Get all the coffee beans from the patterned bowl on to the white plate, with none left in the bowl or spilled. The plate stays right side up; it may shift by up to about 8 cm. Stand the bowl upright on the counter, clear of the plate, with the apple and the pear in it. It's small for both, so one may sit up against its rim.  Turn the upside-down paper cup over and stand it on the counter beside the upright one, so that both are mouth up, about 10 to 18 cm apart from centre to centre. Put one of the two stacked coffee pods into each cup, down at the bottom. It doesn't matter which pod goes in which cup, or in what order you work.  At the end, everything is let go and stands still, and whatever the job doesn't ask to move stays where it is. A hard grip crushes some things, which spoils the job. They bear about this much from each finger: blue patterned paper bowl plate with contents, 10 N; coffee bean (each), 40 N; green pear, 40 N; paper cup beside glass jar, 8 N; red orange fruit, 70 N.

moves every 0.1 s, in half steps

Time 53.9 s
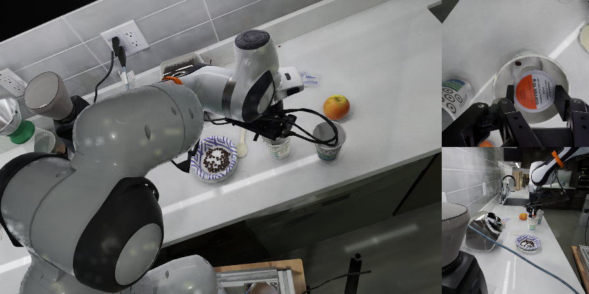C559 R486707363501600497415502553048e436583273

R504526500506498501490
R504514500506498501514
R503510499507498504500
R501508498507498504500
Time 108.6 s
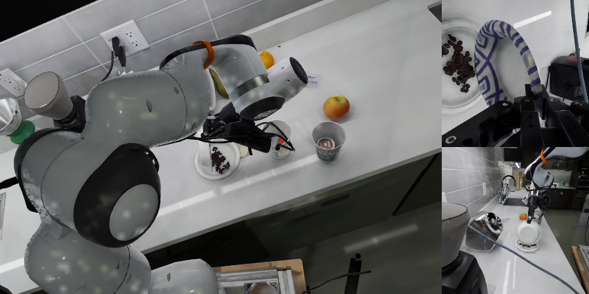C559 R436698361420560496440420495010e433587285

R509502496
R506502497
R504502497
hold
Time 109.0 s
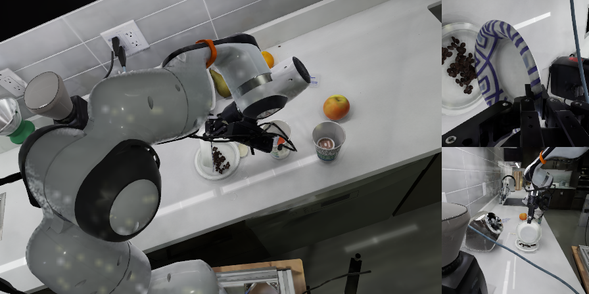C559 R437699361420560496440420496010e433588287

hold
hold
hold
hold
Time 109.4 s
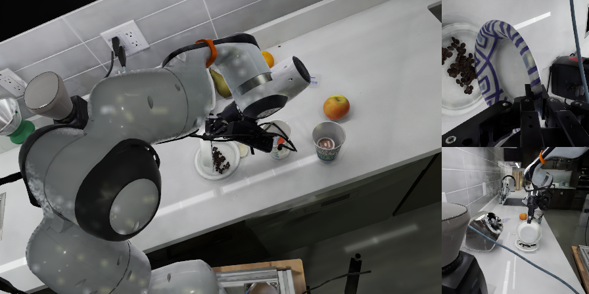C559 R437699361420560495440420497010e433588287

hold
R499498497
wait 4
R496498498
R496498498
R496498498
R496498500
R496498500
hold
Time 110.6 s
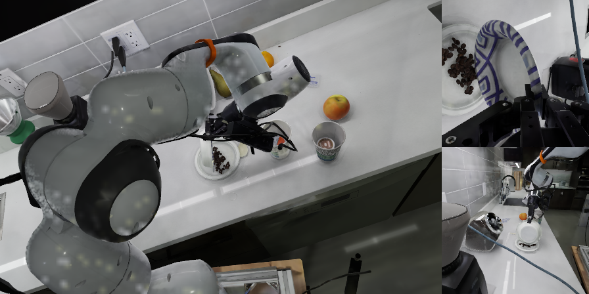C559 R438698361420560495440420497010e433587286

hold
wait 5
R483498498502500483500
R465494498503500468500
R447486497505502455500
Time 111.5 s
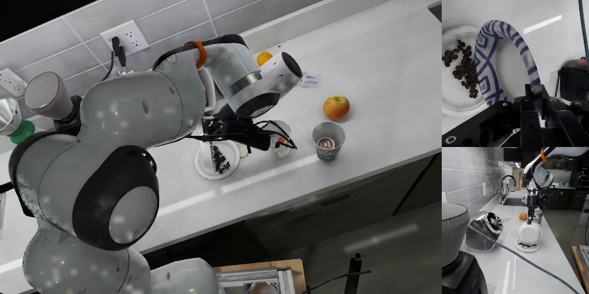C559 R436700361427568493432427497010e433586281

R434476497508502450500
R430470495510502451500
R432470492512504452500
R453474496512502452500
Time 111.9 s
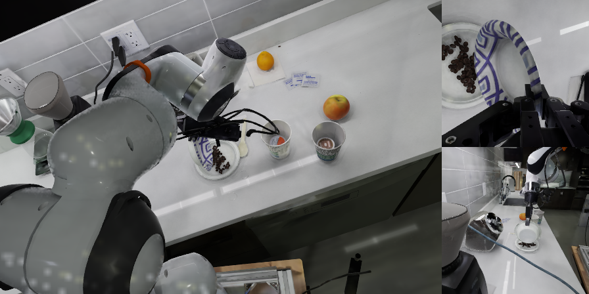C559 R426696362450586494414449495010e436581263

R469478499512500452500
R507478513515494454500
R538478527515490454500
R562482537517488455500
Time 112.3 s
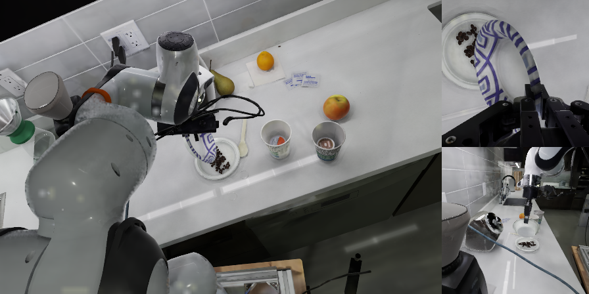C559 R424692363470596499405471489010e438581254

R575484542515486454500
R581490544513486453500
R581492549513484453500
R580496551513484453500
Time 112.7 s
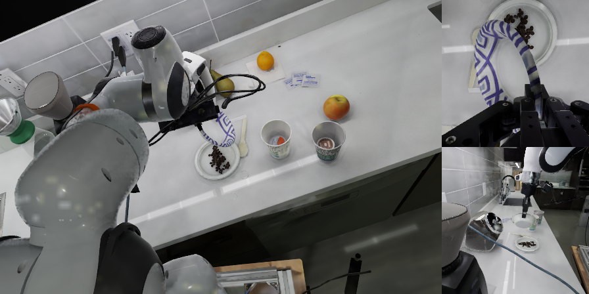C559 R436688370497600509402499478010e437581252

R579500552512484452500
R580508553510484451500
R580516553510484451500
R581528556510484451500
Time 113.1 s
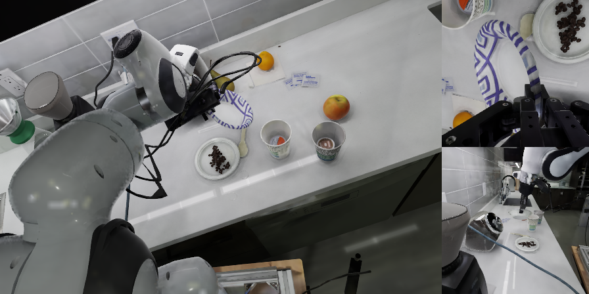C559 R446686377521596519408526471010e435581254

R580536553510484451500
R580552553508484450500
R578566550507484452500
R573584545507484456500
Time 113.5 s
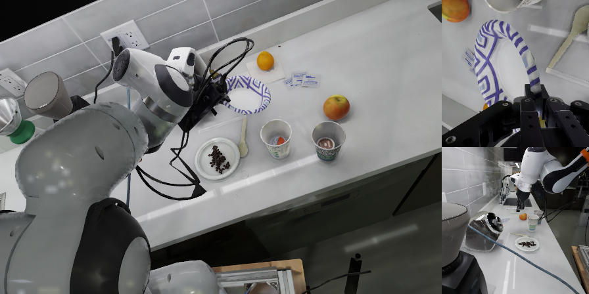C559 R457689385543585530421552467010e432581260

R568596542505486460500
R558594535503488468500
R555600533501490471500
R553600537501490471500
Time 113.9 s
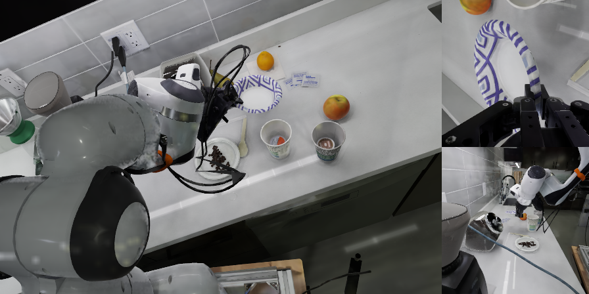C559 R464700388555574538434567466010e430582271

R557602541502492470500
R547584536500494478500
R540586532499496484500
R535584527498498487500
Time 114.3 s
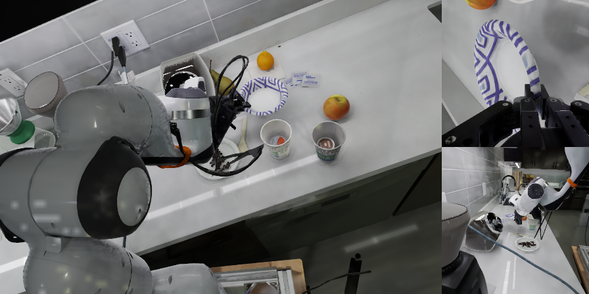C559 R468710392561567542442574466010e428586283

R534578522497498489500
R529576517495500493500
R527568514494500495500
R523562512496502495500
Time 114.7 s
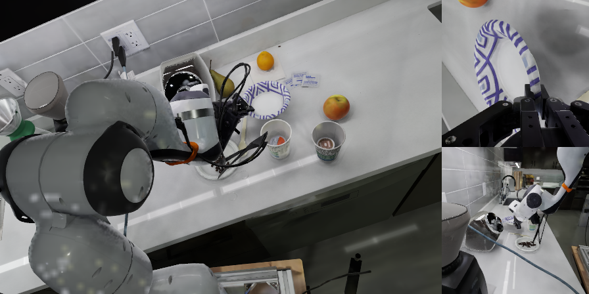C559 R469717393562565543444576466010e427589290

R521554511495500497500
R520550510495500497500
R518548509495500497500
R519542507495500497500
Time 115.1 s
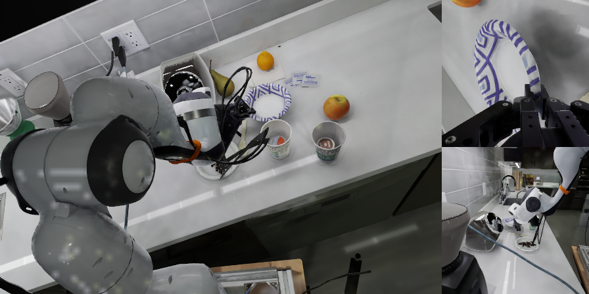C559 R469721393563565543444576466010e426590293

R517542507495500497500
R517544507495500497500
R517540507495500497500
R517536507493500496500
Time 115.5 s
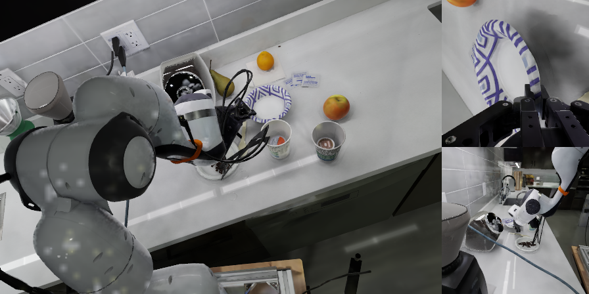C559 R469723393563565543444576466010e426591295

R519532507493500496500
R520528506495500497500
R518526505495500497500
R519526503495500497500
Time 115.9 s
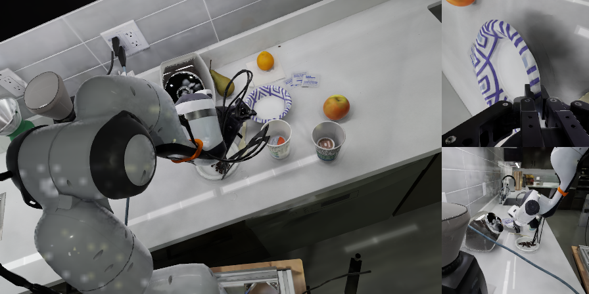C559 R470725394563565543445576466010e426592296

R516524504494500499500
R512518504
R507510504
hold
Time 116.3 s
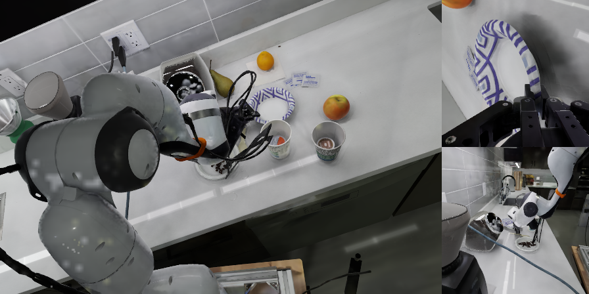C559 R472728394564565541445576465010e426594299

hold
R496494498
R497494496
R498496495
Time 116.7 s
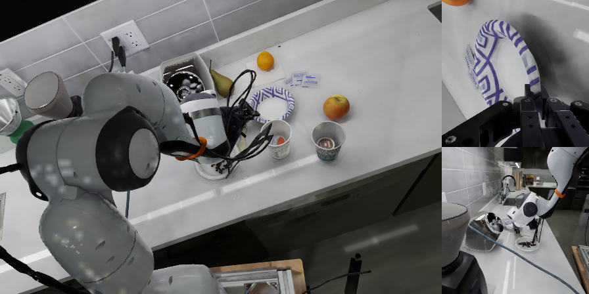C559 R472728395563566541445576464010e426594299

R500496496
R500496496
R500496496
R500496496
R498496495
R498496495
R498498495
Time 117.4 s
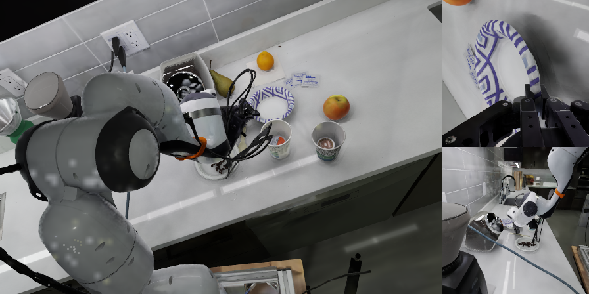C559 R472727395563566541445576464010e426594299

R499500493
R499502493
R499502493
R500500496
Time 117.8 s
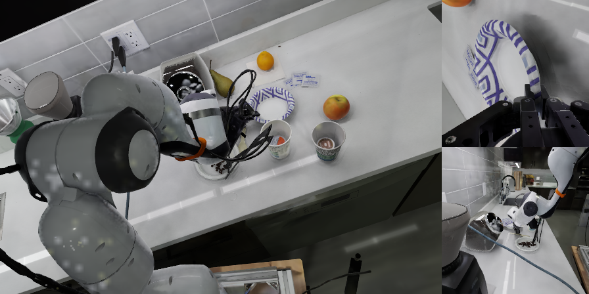C559 R472727394563566541445575464010e426594299

hold
hold
hold
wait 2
R500500500501500498517
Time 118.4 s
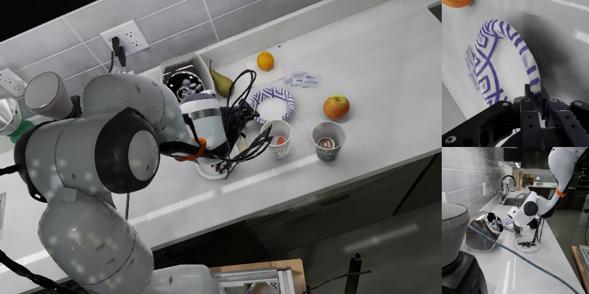C559 R471727394563566541445575464011e426594298

R500500500501500498517
R500500500501500498515
R501500503501500498505
hold
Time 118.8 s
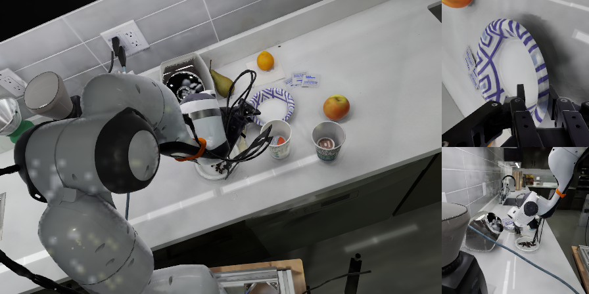C559 R471727394563566541445575464027e426594298

hold
hold
hold
hold
hold
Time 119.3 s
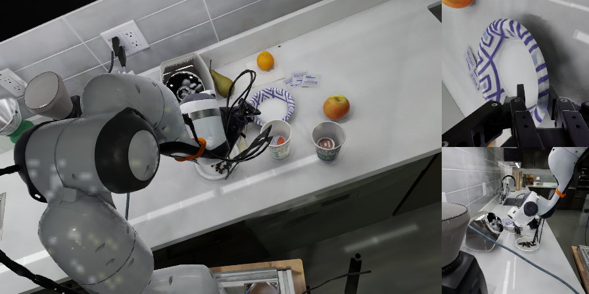C559 R472727394563566541445575464027e426594298

hold
R486500493
R473502483
R456486472
R445468462
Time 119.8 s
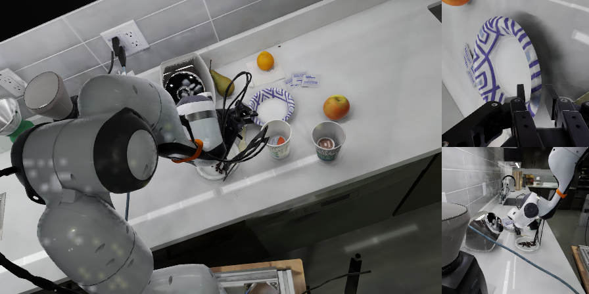C559 R469728393564565541446576463027e426593298

R454426480501500503540
R467390499499500506540
R484394530495496509540
R497414553494494511540
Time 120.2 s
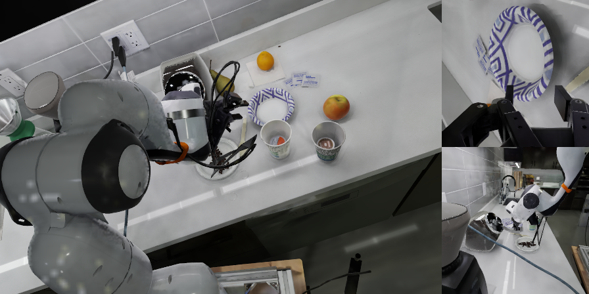C559 R463714395562566542445575463054e426588289

R501442571491492513533
R506472562492494511524
R506482575491492513515
R505488586491488518505
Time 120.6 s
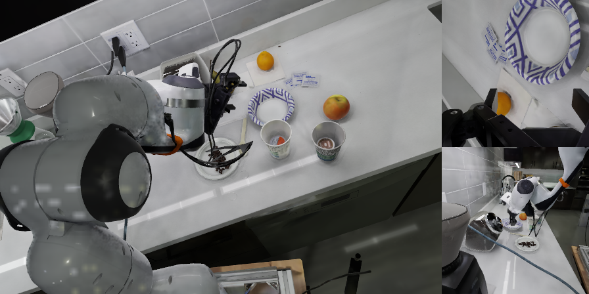C559 R463707402558571541442571459083e427587287

R503488603490486520500
R504494588493488514500
R500496595490484520500
R493500600486478527500
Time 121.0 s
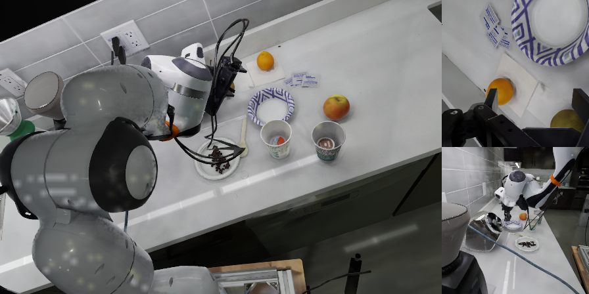C559 R463704412549578539438562452083e428589291

R496500590487480525500
R498500591486478527500
R495506588483474532500
R490510588483472536500
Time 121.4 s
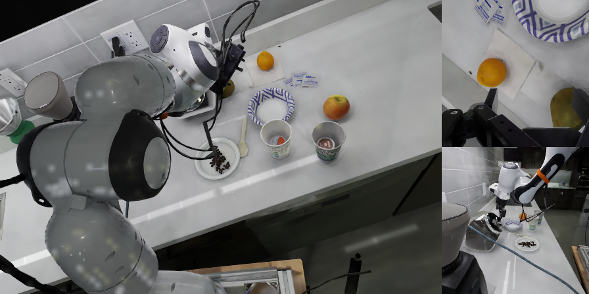C559 R461702421534587536436550442083e431592295

R493512582481470537500
R492514572480472539500
R488516566479472541500
R486518558479472541500
